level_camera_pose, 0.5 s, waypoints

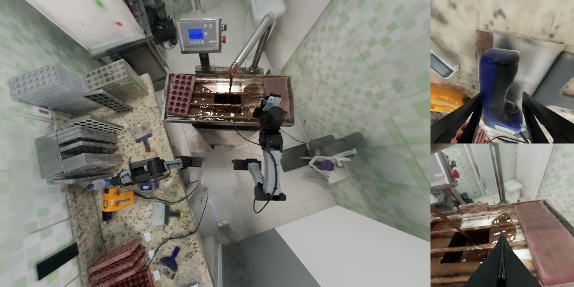R 228 602 290, 4 40 92, 99 9 -9, 0. L -563 911 -155, -15 96 -23, 93 22 30, 63. Camera 957, -3 99 12, 100 3 0
R557651322504540592599509491000 L359728211485596477593522530063

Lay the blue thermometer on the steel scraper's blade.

R559653319509544589599500490000 L359731211485596477593522530022
